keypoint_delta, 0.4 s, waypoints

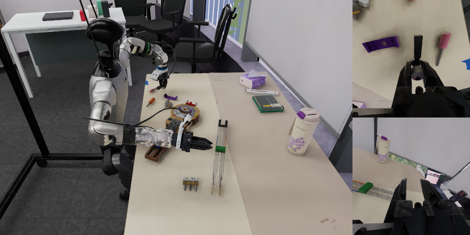R 111 583 642, 99 10 -12, -8 -37 -93, 29. L -76 726 1305, 3 100 -3, -81 5 58, 20. Camera 768, 0 59 81, 100 0 0

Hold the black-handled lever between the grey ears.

R500481505492497552509457568 L553459416553480397519463413
